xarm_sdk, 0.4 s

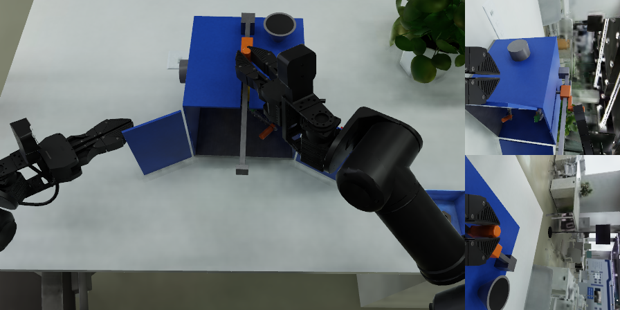R 671 -9 296, 85 46 -26, 48 -88 0, 17. L 587 243 173, 61 -77 -18, -78 -62 0, 4. Camera 159 4 871, 46 2 -89, 1 -100 -1
right.set_servo_cartesian([670.8, -9.5, 295.7, 179.8, -74.8, 28.9])
right.set_gripper_position(136)
left.set_servo_cartesian([587.3, 243.4, 173.3, 179.2, -79.6, -50.8])
left.set_gripper_position(31)

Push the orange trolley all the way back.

right.set_servo_cartesian([670.4, -9.8, 296.2, 179.7, -75.0, 28.7])
right.set_gripper_position(393)
left.set_servo_cartesian([555.9, 226.2, 174.4, 180.1, -80.3, -50.8])
left.set_gripper_position(25)
